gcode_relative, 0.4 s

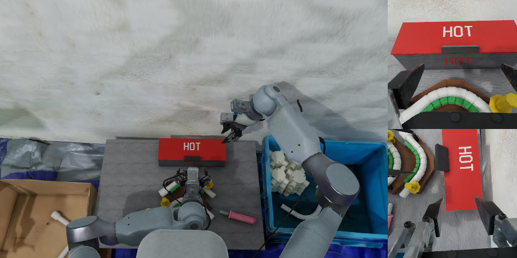R 604 -150 397, 0 41 -91, 100 0 0, 44. L 505 -27 301, 82 0 -57, -1 -100 0, 100. Camera -16 -6 1555, 49 -2 -87, 0 -100 2

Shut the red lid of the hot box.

T1 G91 G1 X0.0 Y0.0 Z0.0 A0.0 B0.0 C0.0 S44.9
T2 G91 G1 X0.3 Y0.7 Z-0.4 A0.0 B0.0 C0.0 S99.8
